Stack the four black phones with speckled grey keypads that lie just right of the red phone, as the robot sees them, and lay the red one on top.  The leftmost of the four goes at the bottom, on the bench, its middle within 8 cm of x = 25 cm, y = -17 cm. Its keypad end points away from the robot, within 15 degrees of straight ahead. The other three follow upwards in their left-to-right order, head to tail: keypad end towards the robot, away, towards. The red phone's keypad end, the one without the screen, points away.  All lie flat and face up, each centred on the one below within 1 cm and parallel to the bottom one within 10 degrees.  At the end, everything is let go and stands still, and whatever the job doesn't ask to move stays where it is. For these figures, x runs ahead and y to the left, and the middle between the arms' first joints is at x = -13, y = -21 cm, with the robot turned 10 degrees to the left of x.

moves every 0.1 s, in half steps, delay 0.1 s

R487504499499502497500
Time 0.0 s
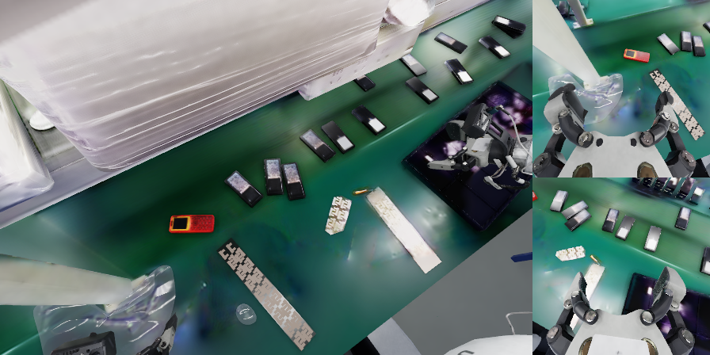C566 R612651340434559546556497583120e659636234 L447645240477556580596501527121e515635137

R471508497498502496500
R446512494498502496460e498502503
R431516495498502496460e494504506
R424518491498500496460
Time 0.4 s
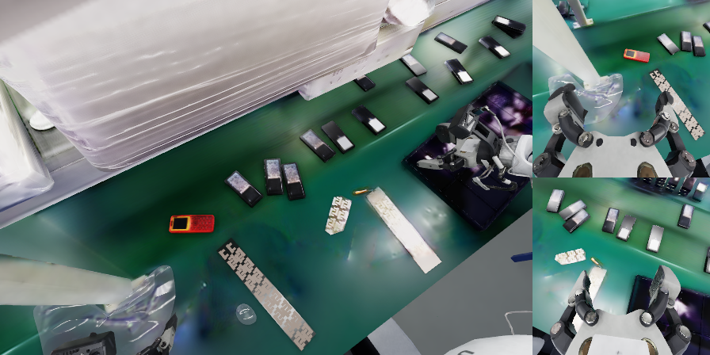C566 R604654339438563547558496581089e658637235 L447645240477556580596501527121e515635137

R423516492498502496479
R422516491498502496491
R422516491
R423514492497500498500
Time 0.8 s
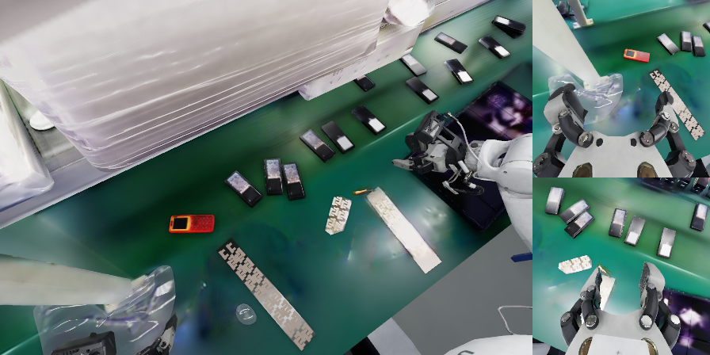C566 R589658338441565547559496580069e653640237 L447645240477556580596501527121e515635137

R423514492497502498500
R422514494498502496500
R422516491
R422516494497500498500
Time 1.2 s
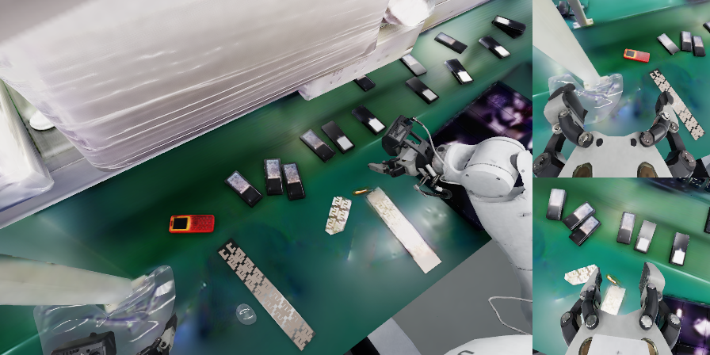C566 R575661337444568547561495579069e646643241 L447645240477556580596501527121e515635137

R423518492497502498500
R422516494498502496500
R422516491e462508526
R423514492497500498500e462506526
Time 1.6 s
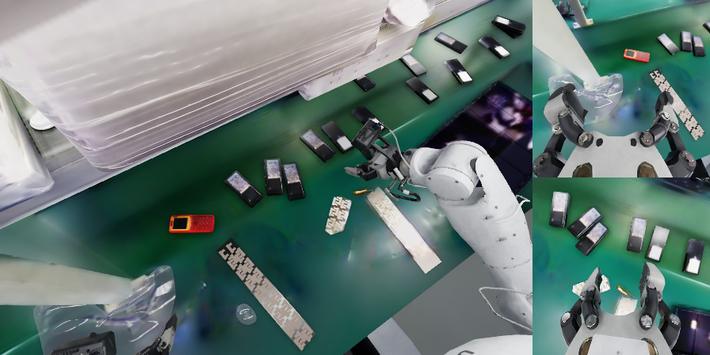C566 R560665336447571547562495578069e637645245 L447645240477556580596501527121e515635137

R425516493496502495500
R422516494
R422516491497502498500
R423518492
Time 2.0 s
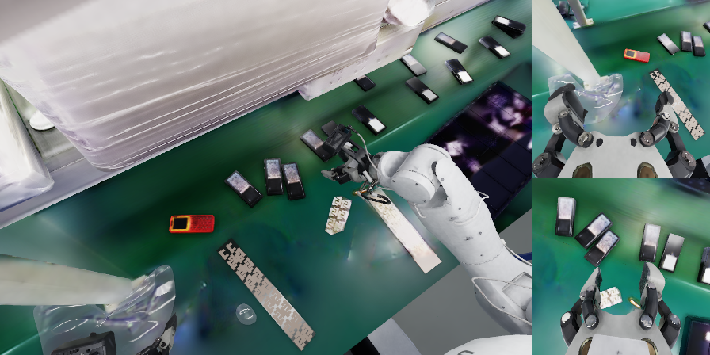C566 R546669335450573546564495577069e628646249 L447645240477556580596501527121e515635137

R422516494497502498500
R425516493496502495500
R423514492
R423516492498502496500
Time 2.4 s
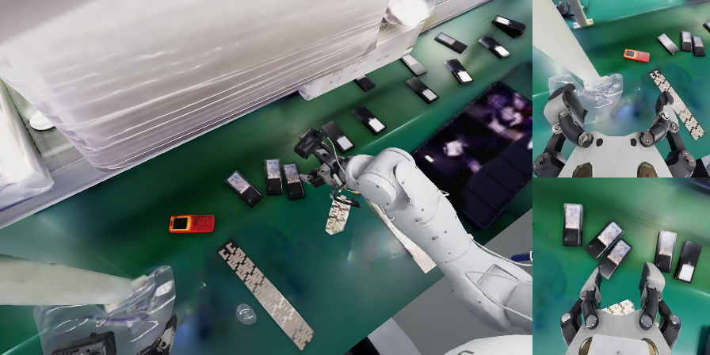C566 R532673333453576545565495576069e616646252 L447645240477556580596501527121e515635137

R423518492496502495500
R422516491497502498500
R424514495497502498500
R425516493498502496500
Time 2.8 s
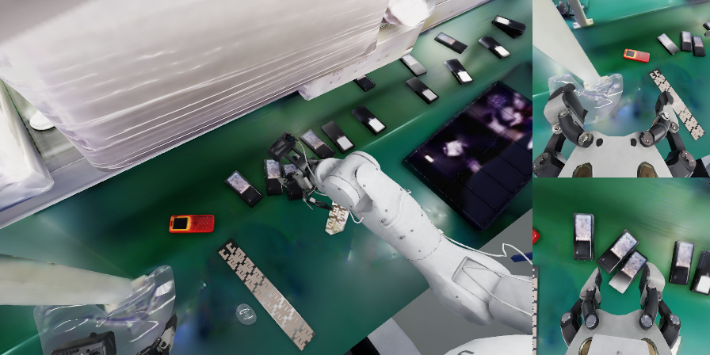C566 R518677332456578544567496574069e605644255 L447645240477556580596501527121e515635137

R424514495498502496500
R423516492496502495500
R425514493
R429512495497502498500
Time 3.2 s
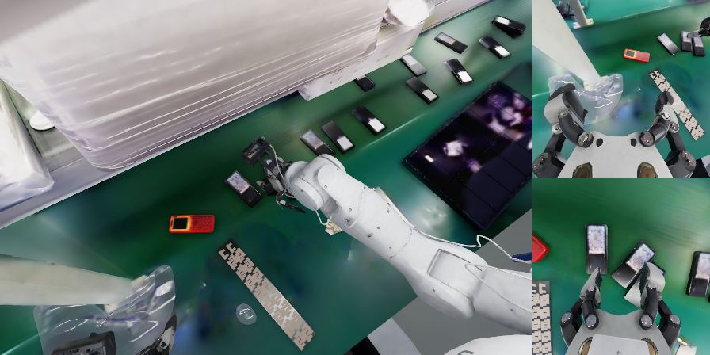C566 R503681331459580543568495573069e593640258 L447645240477556580596501527121e515635137

R439512494
R449508496499502497500
R461508496
R467506497498500499500e476476521
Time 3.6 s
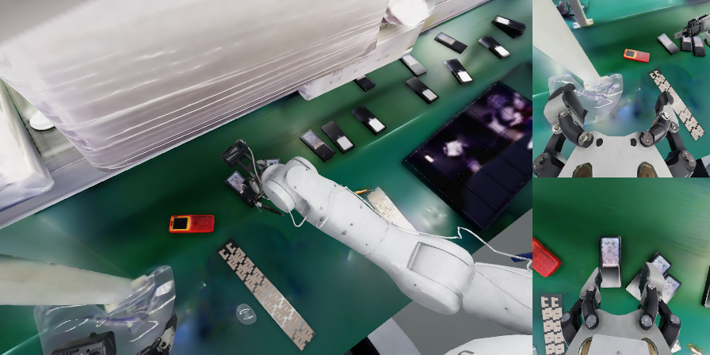C566 R493683330461581543569495572069e584635260 L447645240477556580596501527121e515635137

R478502499e488482521
R484500504499500497500
R486502504
R484502500
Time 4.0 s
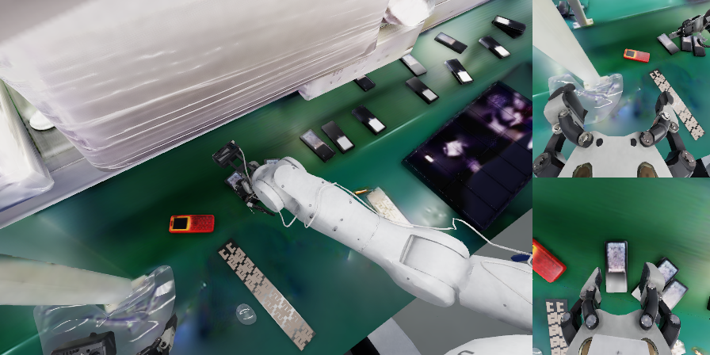C566 R489685330462583542569495572069e581631262 L447645240477556580596501527121e515635137

R485500498500502500500
R487502499
R485500498499500497500e490484517
R487500499e492484518
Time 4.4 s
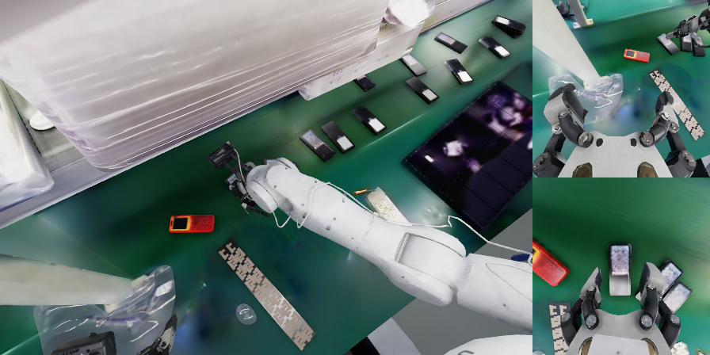C566 R486685329463583541570496572069e578629263 L447645240477556580596501527121e515635137

R494496506
R500500504
hold
hold
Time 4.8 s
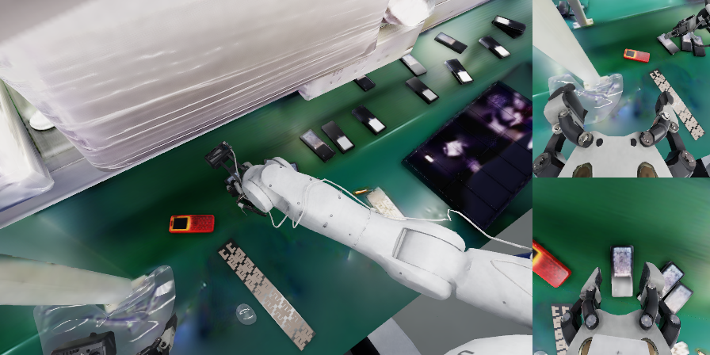C566 R486685329463583541569495572069e578628265 L447645240477556580596501527121e515635137

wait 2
R505516499
R509532496
R513538494
R512534495
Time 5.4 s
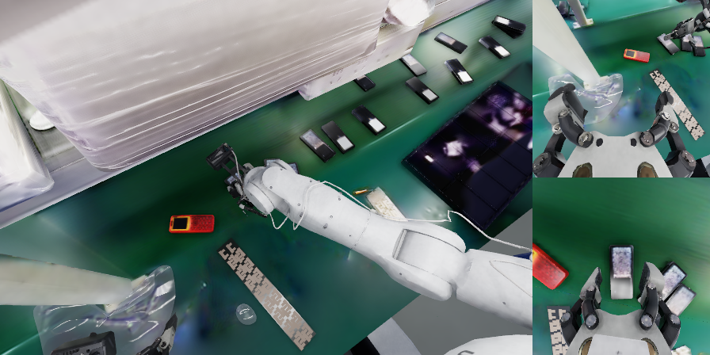C566 R487689329463583542570495572069e578628264 L447645240477556580596501527121e515635137

R506526497
R506524497
R505522496e507500509
R504516498e507500511
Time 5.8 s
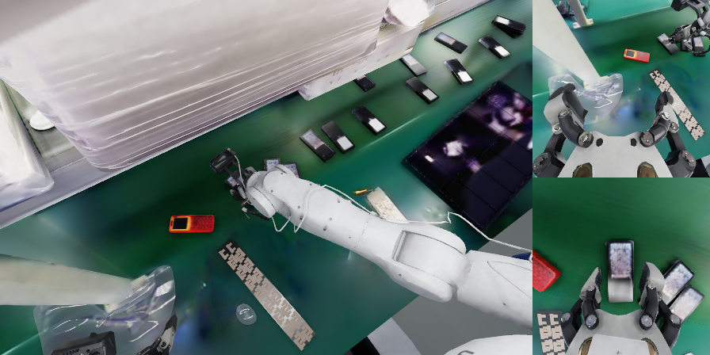C566 R487694328463583541570496572069e579629264 L447645240477556580596501527121e515635137

R505512503
R501510503
R502512501
R498510499
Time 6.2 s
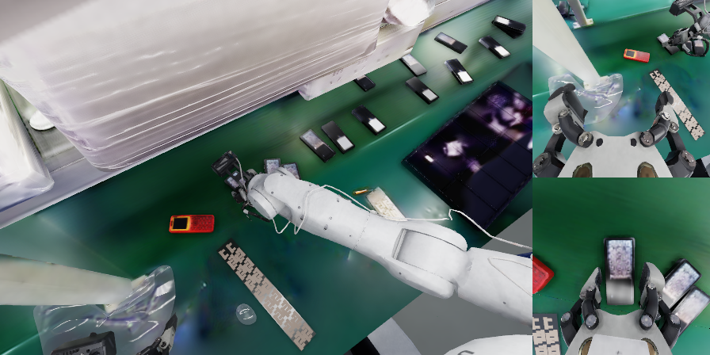C566 R488696329464583542570494571069e579629265 L447645240477556580596501527121e515635137

R497504498499498502460
R498500496499498502460
R500500500500500500460
R503502499500500500460
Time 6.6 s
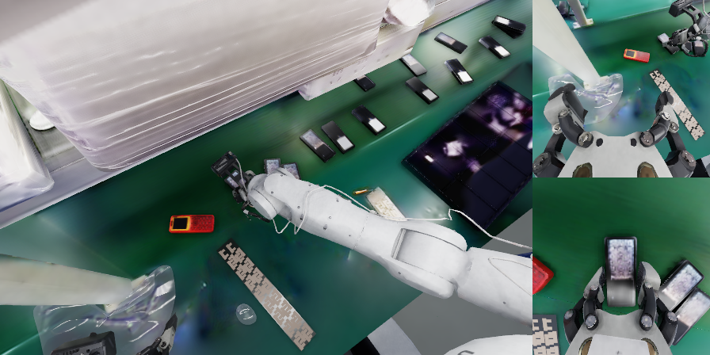C566 R488696329463583541569495572056e579629265 L447645240477556580596501527121e515635137

R501502498500500500460
hold
hold
hold
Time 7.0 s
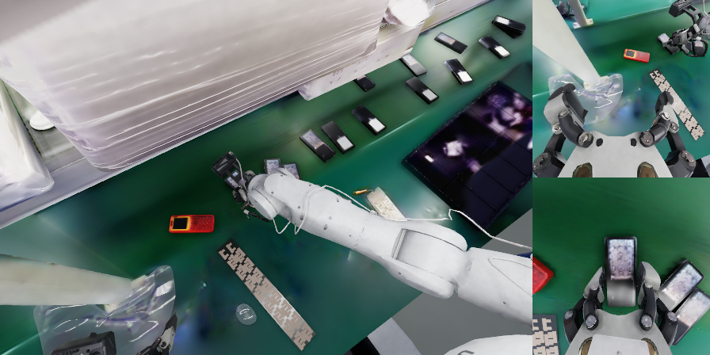C566 R488696329463583541569495572056e579629265 L447645240477556580596501527121e515635137

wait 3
R500482500
R500464500
R509466493500506500490
R519478483500512500490
R537492461500512500490
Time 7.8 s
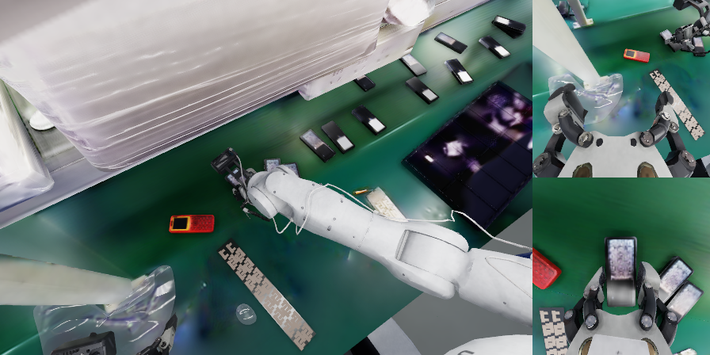C566 R490691327465583543573495569056e582632264 L447645240477556580596501527121e515635137

R545494450500512500490
R547500447500512500490
R546498448500510500490
R550500446500510500490e553532473
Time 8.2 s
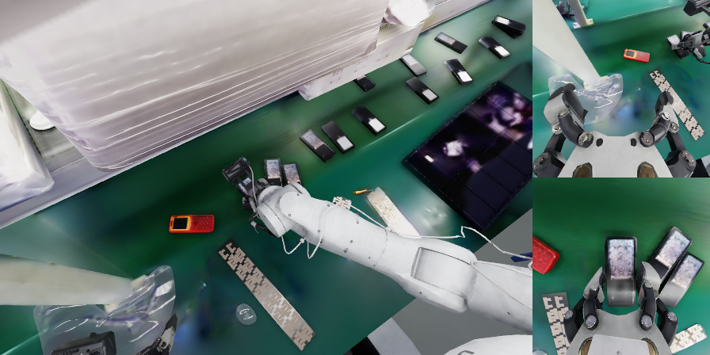C566 R499689318469583546579495562056e591639258 L447645240477556580596501527121e515635137

R549500448499510502490
R549502448500510500490
R550502446500512500490
R547502447500512500490
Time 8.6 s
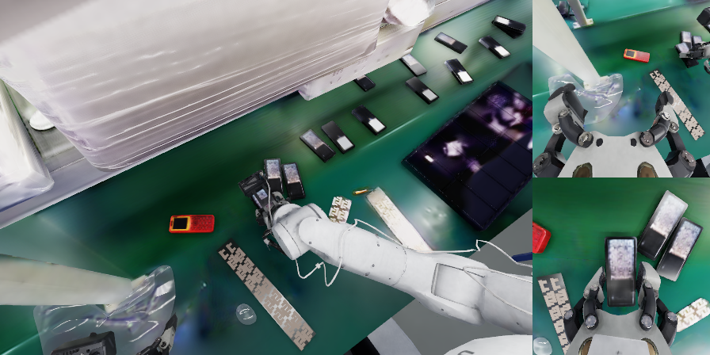C566 R510689308474583549584495554056e600644251 L447645240477556580596501527121e515635137

R547504447500510500490e532520438
R550504446500510500490e529518422
R549508440495512501490
R548508442496512502490
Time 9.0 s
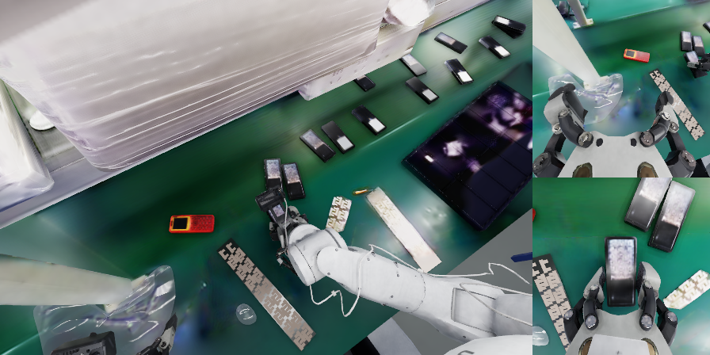C566 R520690298478583551588495547056e606647239 L447645240477556580596501527121e515635137

R545506450500512500490e523504421
R542510453498510499490e515498411
R529508459495508501490
R523508472497508501490
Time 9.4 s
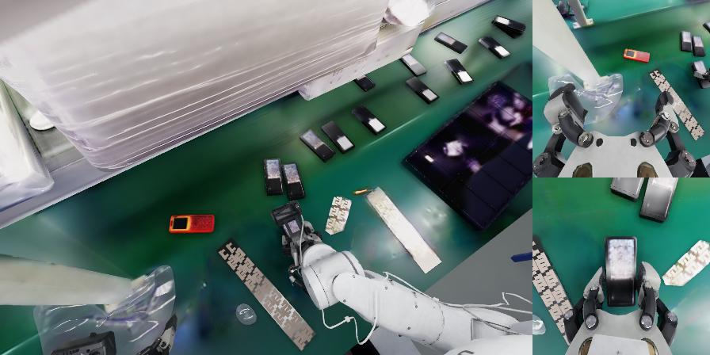C566 R528691289482583553591495540056e611648227 L447645240477556580596501527121e515635137

R519508479500508500490e502492453
R509506484e502496473 Le500500500
R507508483497504501490
R508504491
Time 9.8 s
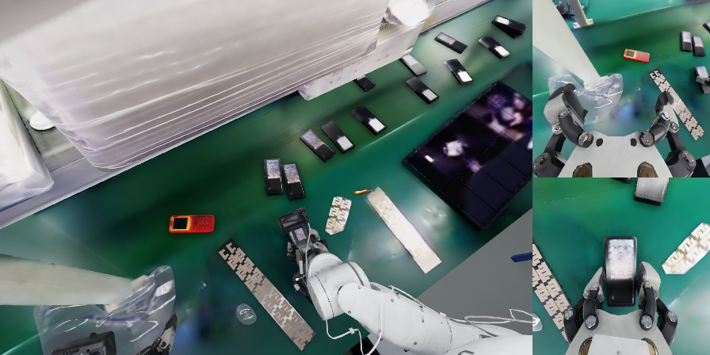C566 R531692286484583553593495536056e612647221 L447645240477556580596501527121e515635137

R506508494
R501512498
R500514500
R502512501
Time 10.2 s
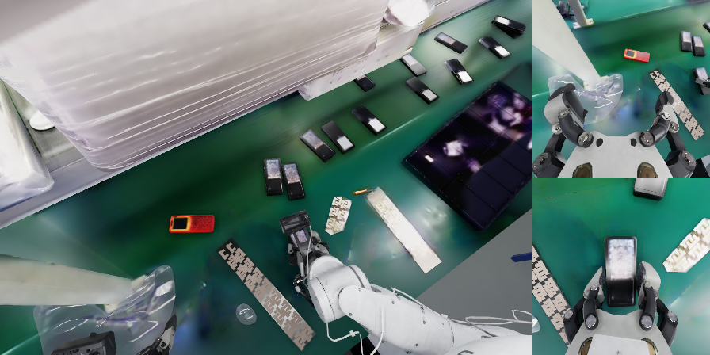C566 R531694286484583553593495536056e613647221 L447645240477556580596501527121e515635137

R502512501
R500514500
R501510498e494496487
R502504501500502500517e494496487
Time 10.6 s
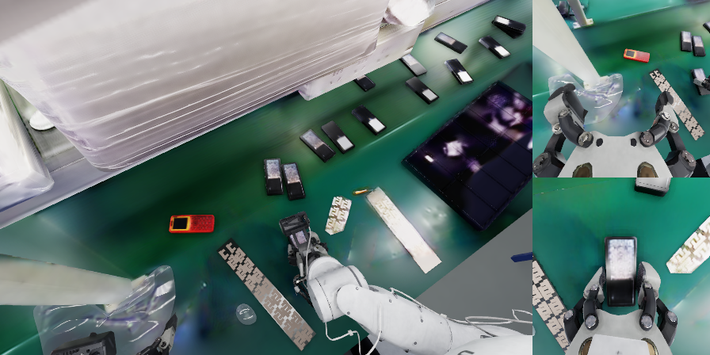C566 R531696286484583554593495536056e613647221 L447645240477556580596501527121e515635137

R499500497497502501517
R500500500500500500515
hold
hold
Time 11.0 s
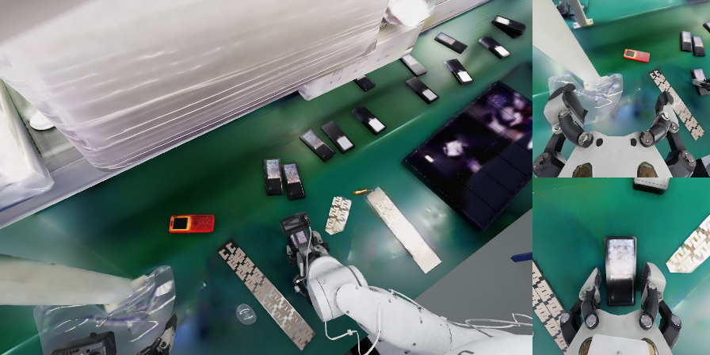C566 R532696286484583554593495535072e613647219 L447645240477556580596501527121e515635137

hold
hold
Re505502512 Le500500500
R498482499
R499462502
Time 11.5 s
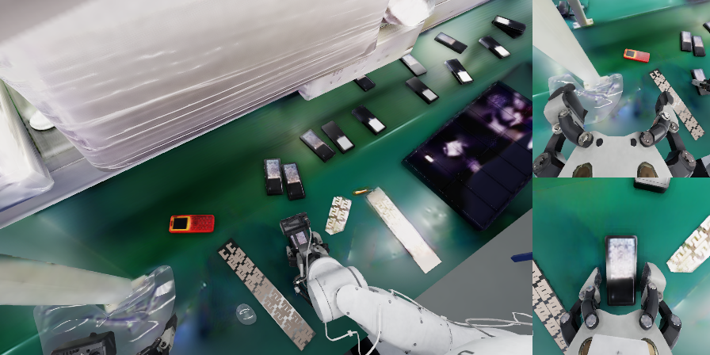C566 R532696285485583553593494535072e612647220 L447645240477556580596501527121e515635137

R490470517496506500500
R484488528490512501500
R474494552492514502500
R470494563493512500500
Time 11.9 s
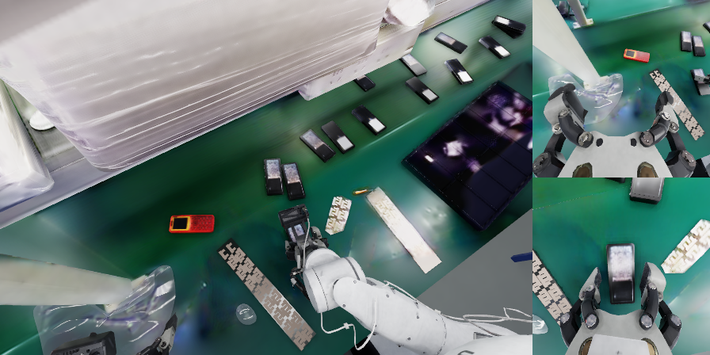C566 R529692290488586550595496530072e606646224 L447645240477556580596501527121e515635137

R468494571493512500500
R477494547495508501500
R477494547495508501500e449486524
R470498555491510499500e438480531
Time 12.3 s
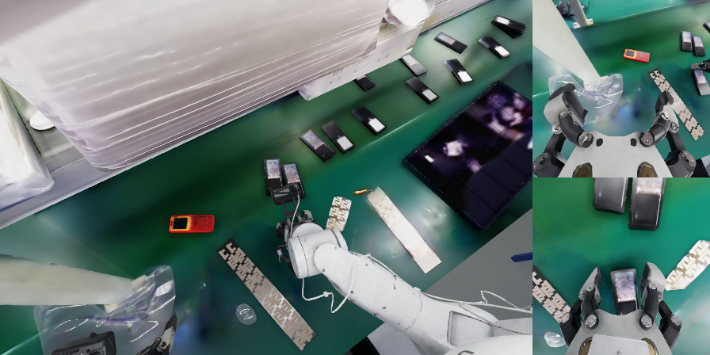C566 R525692301491588547597497525072e596645232 L447645240477556580596501527121e515635137

R466494570493514500500
R477492547495508501500
R479492543495508501500
R476496544495508501500
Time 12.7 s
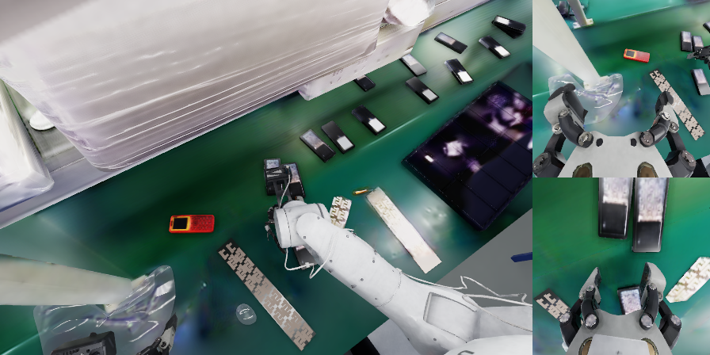C566 R520692311494590543598498518072e586641239 L447645240477556580596501527121e515635137

R476494549495508501500
R480494539495508501500
R484494532497506501500
R487494522
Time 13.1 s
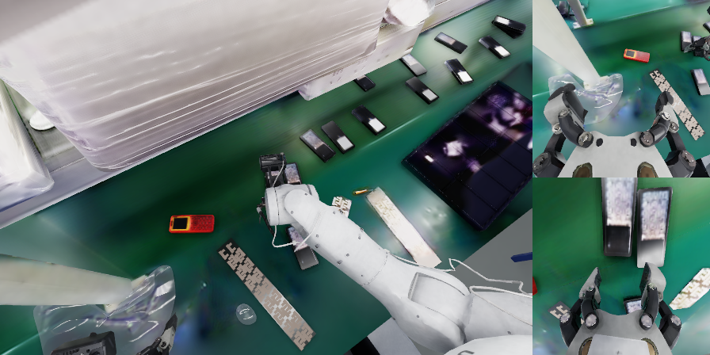C566 R516691319496592540599499514072e581637246 L447645240477556580596501527121e515635137

R490496517497504501500
R491498516496506502500
R493496517496506502500
R494496515497506501500
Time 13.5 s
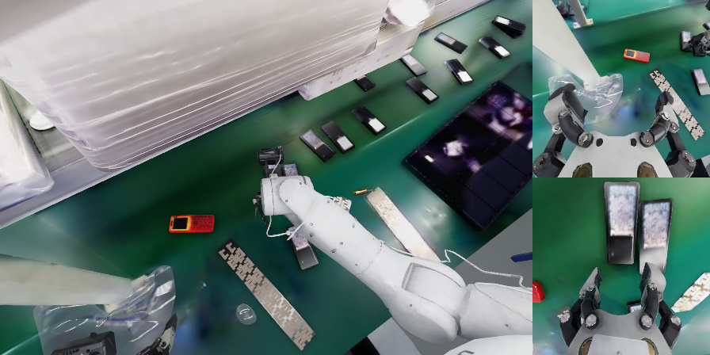C566 R515691322496592538599499511072e578635249 L447645240477556580596501527121e515635137

R492496514
R491496511497504501500
R494496510497504501500
R495496509
